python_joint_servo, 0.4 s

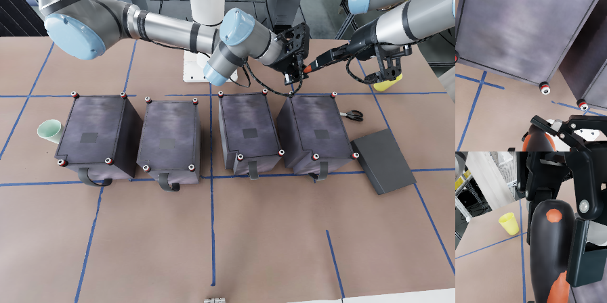R joints 21 -24 64 -28 117 24, 323 314 247, -12 82 -56, 93 -11 -35, 25. L joints -59 -107 -124 -49 -159 -47, 355 332 309, -44 -31 -85, 39 -91 13, 56. Camera 807 9 705, -40 7 -91, 6 100 5
right.servo_j([0.364, -0.425, 1.110, -0.487, 2.042, 0.419])
right.gripper.move(0.025)
left.servo_j([-1.038, -1.871, -2.158, -0.854, -2.767, -0.823])
left.gripper.move(0.056)

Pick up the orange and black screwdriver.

right.servo_j([0.364, -0.425, 1.110, -0.485, 2.042, 0.414])
right.gripper.move(0.010)
left.servo_j([-1.036, -1.869, -2.158, -0.857, -2.767, -0.826])
left.gripper.move(0.052)
